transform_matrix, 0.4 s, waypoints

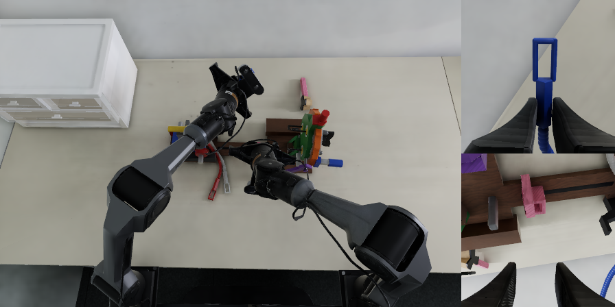R 346 -31 140, 64 5 -77, 10 98 15, 29. L 527 33 175, 80 -15 -59, -56 -56 -61, 11. Camera -11 4 989, 37 5 -93, 2 -100 -4
right matrix: -0.762 0.103 0.640 0.346 0.178 0.983 0.053 -0.031 -0.623 0.155 -0.767 0.140; gripper: 0.029
left matrix: 0.240 -0.557 0.795 0.527 -0.814 -0.562 -0.148 0.033 0.529 -0.612 -0.588 0.175; gripper: 0.011

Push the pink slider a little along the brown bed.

right matrix: -0.658 0.326 0.678 0.364 0.599 0.773 0.210 -0.063 -0.456 0.544 -0.704 0.223; gripper: 0.030
left matrix: 0.240 -0.556 0.795 0.526 -0.814 -0.562 -0.148 0.032 0.529 -0.612 -0.588 0.175; gripper: 0.000
